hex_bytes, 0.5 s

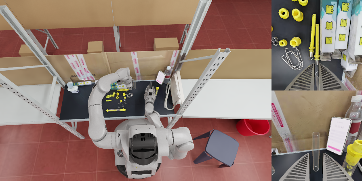R 142 1360 747, 11 43 90, 99 -1 -12, 33. L -49 1417 771, 13 99 11, -8 -10 99, 10. Camera 1453, 0 89 46, 100 0 0

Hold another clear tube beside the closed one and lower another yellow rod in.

80180187B800800800B51801805854800800800E6E
